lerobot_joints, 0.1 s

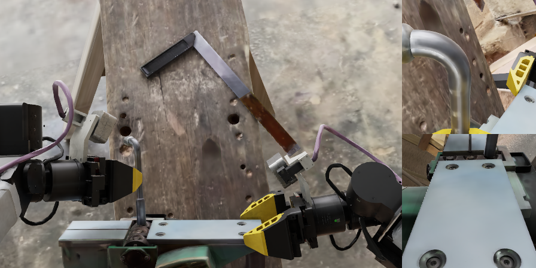R joints 33 102 9 82 -51 51, 177 -40 104, 10 99 -12, 49 -15 -86, 75. L joints -12 99 58 -35 56 7, 292 110 111, -3 -84 -55, -43 -48 76, 8. Camera 73 61 839, 34 -9 -94, -25 -97 0
{"right_j1.pos": 33.3, "right_j2.pos": 101.9, "right_j3.pos": 8.6, "right_j4.pos": 82.2, "right_j5.pos": -50.7, "right_j6.pos": 51.4, "right_grip.pos": 80, "left_j1.pos": -11.7, "left_j2.pos": 98.7, "left_j3.pos": 58.3, "left_j4.pos": -35.3, "left_j5.pos": 55.5, "left_j6.pos": 7.3, "left_grip.pos": 9}

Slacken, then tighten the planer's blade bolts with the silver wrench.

{"right_j1.pos": 33.3, "right_j2.pos": 101.9, "right_j3.pos": 8.6, "right_j4.pos": 82.2, "right_j5.pos": -50.7, "right_j6.pos": 51.4, "right_grip.pos": 69, "left_j1.pos": -11.1, "left_j2.pos": 97.5, "left_j3.pos": 59.5, "left_j4.pos": -29.8, "left_j5.pos": 56.8, "left_j6.pos": 6.0, "left_grip.pos": 0}
